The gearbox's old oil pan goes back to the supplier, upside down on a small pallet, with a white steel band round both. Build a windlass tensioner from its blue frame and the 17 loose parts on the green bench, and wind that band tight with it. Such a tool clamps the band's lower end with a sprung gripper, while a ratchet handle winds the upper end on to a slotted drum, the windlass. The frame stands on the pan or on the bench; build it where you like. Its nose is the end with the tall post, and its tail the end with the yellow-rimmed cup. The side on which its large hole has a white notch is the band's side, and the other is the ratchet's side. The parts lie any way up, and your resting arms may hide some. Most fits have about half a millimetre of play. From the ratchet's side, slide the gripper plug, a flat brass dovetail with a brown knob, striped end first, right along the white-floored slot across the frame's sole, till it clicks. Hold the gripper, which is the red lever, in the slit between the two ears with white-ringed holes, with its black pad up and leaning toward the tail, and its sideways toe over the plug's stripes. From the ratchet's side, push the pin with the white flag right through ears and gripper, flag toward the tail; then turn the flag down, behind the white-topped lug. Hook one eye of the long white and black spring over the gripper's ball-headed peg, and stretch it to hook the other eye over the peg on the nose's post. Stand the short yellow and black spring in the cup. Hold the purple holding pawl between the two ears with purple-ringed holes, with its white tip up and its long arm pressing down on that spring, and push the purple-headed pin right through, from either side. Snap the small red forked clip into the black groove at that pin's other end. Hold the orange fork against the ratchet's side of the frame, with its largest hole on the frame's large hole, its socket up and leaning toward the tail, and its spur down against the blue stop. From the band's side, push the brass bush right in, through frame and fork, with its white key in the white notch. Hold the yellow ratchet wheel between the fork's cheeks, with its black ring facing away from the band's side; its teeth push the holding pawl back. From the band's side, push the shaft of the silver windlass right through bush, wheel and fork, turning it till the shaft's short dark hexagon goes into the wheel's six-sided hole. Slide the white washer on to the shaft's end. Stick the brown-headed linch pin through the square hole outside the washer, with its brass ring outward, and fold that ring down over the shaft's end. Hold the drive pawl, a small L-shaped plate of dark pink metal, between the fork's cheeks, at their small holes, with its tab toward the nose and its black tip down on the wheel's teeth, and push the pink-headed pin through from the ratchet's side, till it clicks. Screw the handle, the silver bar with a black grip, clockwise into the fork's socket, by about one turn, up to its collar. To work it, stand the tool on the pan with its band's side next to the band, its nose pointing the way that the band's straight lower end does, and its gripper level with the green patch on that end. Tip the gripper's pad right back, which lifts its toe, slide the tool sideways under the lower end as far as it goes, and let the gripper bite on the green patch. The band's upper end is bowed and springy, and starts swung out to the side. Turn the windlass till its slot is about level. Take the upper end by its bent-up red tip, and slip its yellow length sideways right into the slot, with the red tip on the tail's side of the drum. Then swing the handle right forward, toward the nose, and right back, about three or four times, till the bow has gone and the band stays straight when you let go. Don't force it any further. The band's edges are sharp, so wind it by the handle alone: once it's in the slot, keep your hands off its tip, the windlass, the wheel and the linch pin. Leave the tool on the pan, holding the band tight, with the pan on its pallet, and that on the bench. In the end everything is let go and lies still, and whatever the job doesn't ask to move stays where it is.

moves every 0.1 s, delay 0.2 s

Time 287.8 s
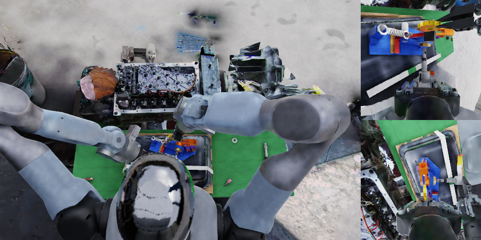C567 R495760343475597509469501405008e567621304 L494775309567571479568430479030e386651321

hold
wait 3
R500501499500495500493
R501502499500491500493
R500501500500495500493
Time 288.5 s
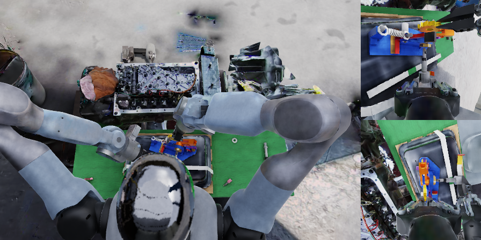C567 R496761343475597508472501404008e568622305 L494775310567571479568430479030e386651321

hold
hold
hold
hold
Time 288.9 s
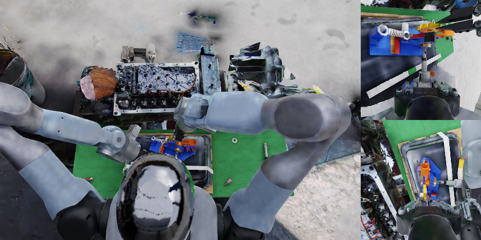C567 R496761343475597507476501403008e569623305 L494775310567571479568430479030e386651321

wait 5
R501500500
R501501500
R502502500
R502503500
R502504499
R502504498
R502504498
R503504497
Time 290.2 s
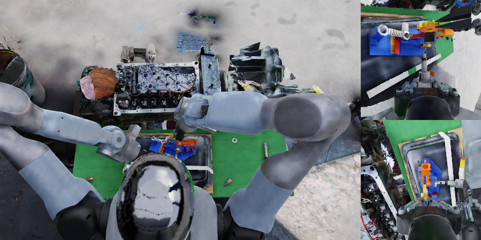C567 R496761343475596508476501403008e569623306 L494775310567571479568430479030e386651321

R504506497
R504507496e506506504
R504508495499501500493e506506505
R500500500500500500493
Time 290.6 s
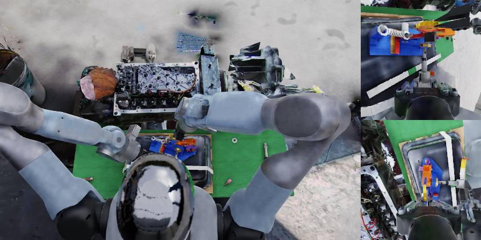C567 R496762344474596508476502403008e569623306 L494775310567571479568430479030e386651321

R500500500
hold
hold
hold
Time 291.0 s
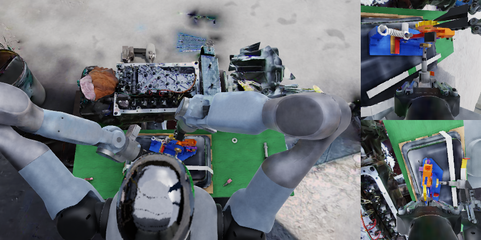C567 R496763344474596508476502403008e570624307 L494775310567571479568430479030e386651321

hold
R500501498500501500493
R500501498499502500493
R500502496
R500502496498502499493
R500501496499503499493
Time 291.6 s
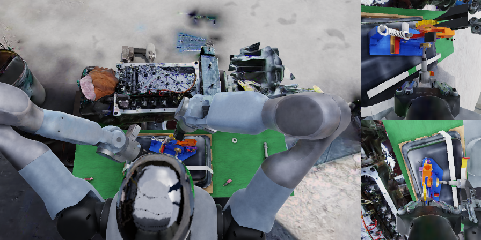C567 R496763344474596508475502403008e570624307 L494775310567571479568430479030e386651321

R500501497
R499500497500502500493
R499500496
R500500496499502500493
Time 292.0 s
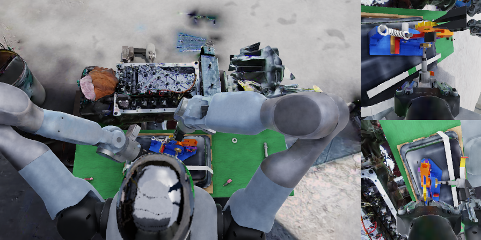C567 R496763343476597509471501404008e569624307 L494775310567571479568430479030e386651321

R500500496
R500500497
R500500498
R499500498
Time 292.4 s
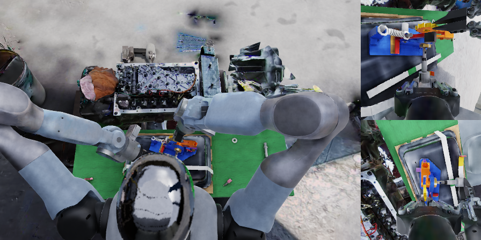C567 R496763343476597509469501405008e569624307 L494775310567571479568430479030e386651321

R499500498
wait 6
R501502499
R503504498500501501493
R502503499
R503504498
R503505498
R503504498
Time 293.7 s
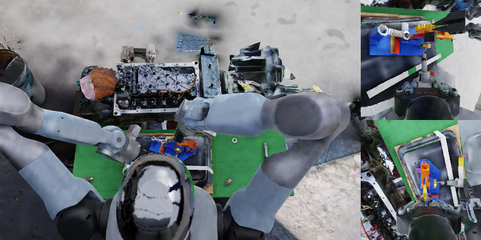C567 R497764342475596509468501405008e570624307 L494775310567571479568430479030e386651321

R502504498
R503505498
R503506498
R503506498
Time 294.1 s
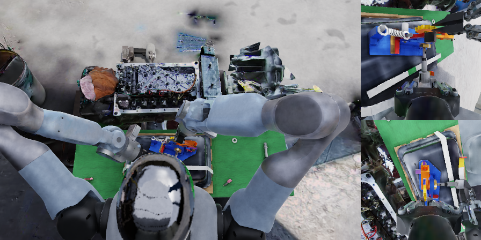C567 R498765342475596509468501405008e570625307 L494775310567571479568430479030e386651321

R502505499
R502505499
R502505499
R502504499e506506503
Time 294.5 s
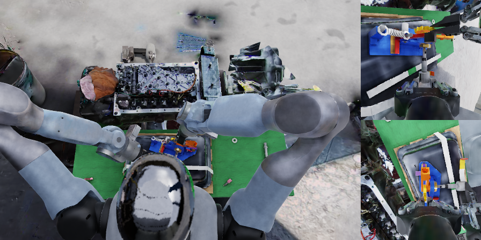C567 R498767342475596509468501405008e570626308 L494775310567571479568430479030e386651321

R502504498e507506503
R502505498
R503505498
R503505498
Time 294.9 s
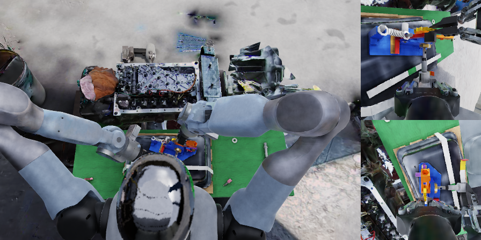C567 R499768342475596509468501405008e572627309 L494775310567571479568430479030e386651321

R504504498
R504503498
R503502498
R503502498
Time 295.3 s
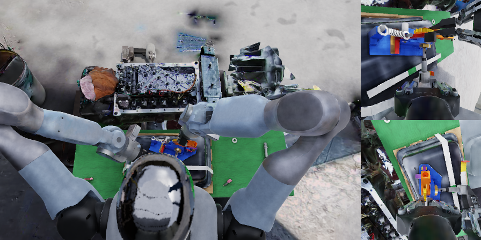C567 R500769341475596509468501405008e572628310 L494775310567571479568430479030e386651321

R503502498
R504502498
R504501498
R504501498
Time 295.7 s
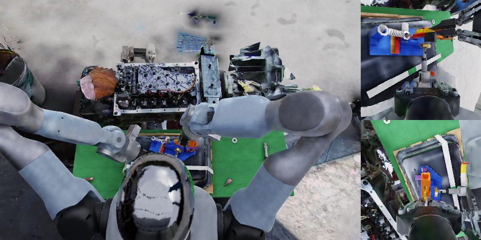C567 R501770341475596509468501405008e573628309 L494775310567571479568430479030e386651321

R502501498
R501501499
hold
hold
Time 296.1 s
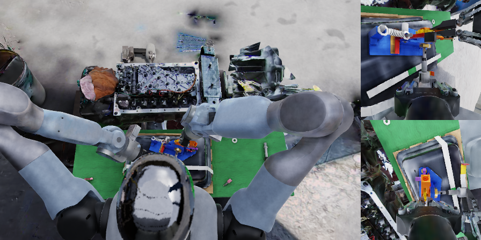C567 R502770341475596509468501405008e574628309 L494775310567571479568429479030e386651321

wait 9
L501500501
L501499503501501500490
L501499504
L502500505
L502500506
L503499507e495506500
L502500504e493508499
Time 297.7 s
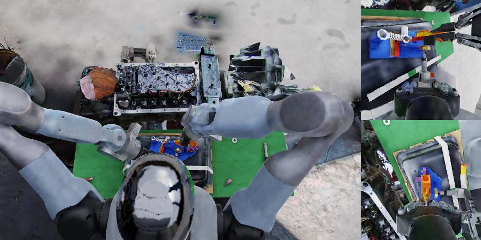C567 R502770341475596509468501405008e574628309 L494775312567571479568430478030e386652321

L503499505
L502500505
L502500505
L502501505
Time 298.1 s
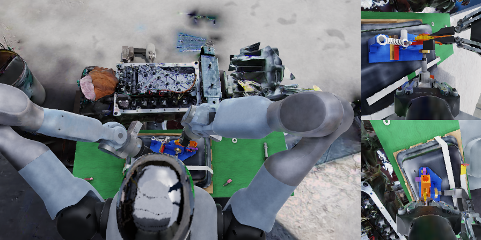C567 R502770341475596509468501405008e574628309 L495775314567571479568430478030e385653321

L502500505e497506501
L502500504e495507500
L502500504
L501500504
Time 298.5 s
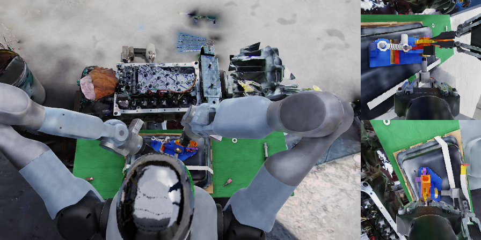C567 R502770341475596509468501405008e574628309 L496775316567571479568430478030e385654322

L501500505
L502500504
L503500503e497506501
L502500504e496507500
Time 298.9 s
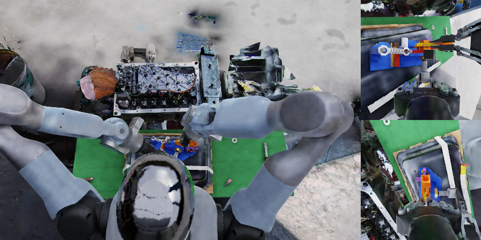C567 R502770341475596509468501405008e574628309 L496775317567571479568430478030e384655322

L502499505
L502500505
L502500504
L502500504
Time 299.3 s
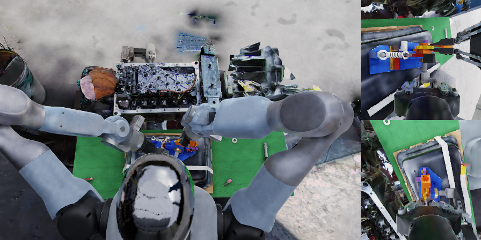C567 R502770341475596509468501405008e574628309 L497775319567571479568430478030e384657322

L502500504e498505501
L502500504e497506501
L502500505
L502500505
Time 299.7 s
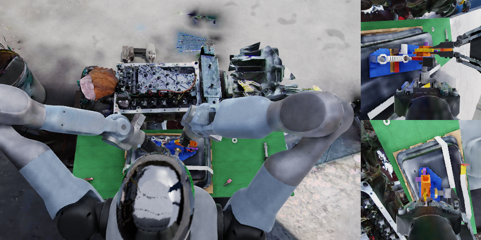C567 R502770341475596509468501405008e574628309 L497775321567571479568430478030e384657323

L502500505
L502500506
L502500504
L502500504
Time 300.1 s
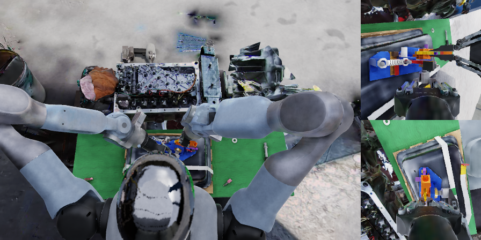C567 R502770341475596509468501405008e574628309 L498775322567571479568430478030e384658323

L501500504
L501500503
L502500504
L502500504e498505501
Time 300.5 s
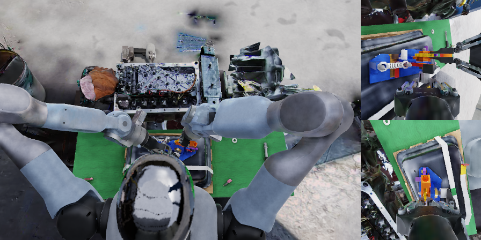C567 R502770341475596509468501405008e574628309 L498775323567571479568430478030e385658324

L501500504e497505500
L501500503
L501500503
L502500504
